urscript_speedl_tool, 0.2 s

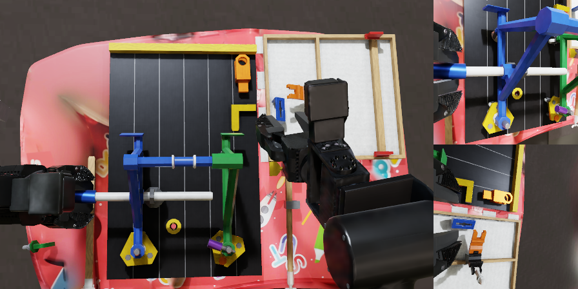R 173 750 152, -8 82 56, 99 0 15, 39. L -150 773 22, 49 87 0, 1 0 -100, 21. Camera 858, 8 99 14, 100 -8 0

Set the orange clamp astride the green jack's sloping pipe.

speedl(in_tool([0.056, -0.045, 0.061, -0.08, -0.36, 0.09]), a=5) # right
rq_move(133) # right
speedl(in_tool([0.000, 0.000, 0.000, 0.00, 0.00, 0.00]), a=5) # left
rq_move(244) # left
